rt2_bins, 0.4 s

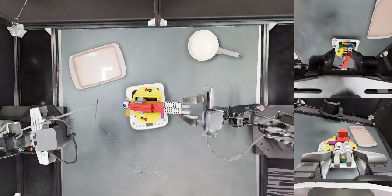R 100 -68 172, 4 92 -40, 98 4 18, 38. L 45 254 236, 7 -51 -86, 99 17 -2, 36. Camera 149 -1 773, -3 6 -100, 0 -100 -6

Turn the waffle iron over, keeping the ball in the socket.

0 129 128 128 121 75 154 255 128 128 128 128 128 128 87
